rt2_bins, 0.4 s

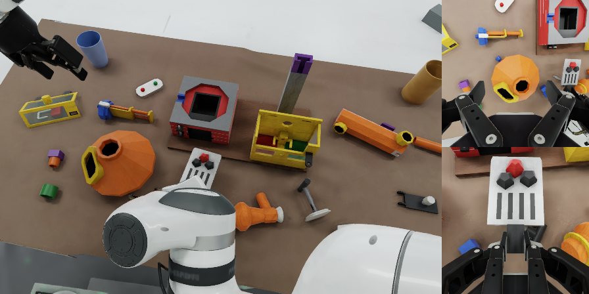R 337 112 84, 48 -6 -88, -11 -99 1, 25. L 477 390 299, 11 -23 -97, -6 -97 23, 88. Camera 140 4 763, 45 8 -89, 19 -98 1

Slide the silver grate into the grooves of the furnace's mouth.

0 145 130 116 127 125 139 255 128 128 128 128 128 128 0
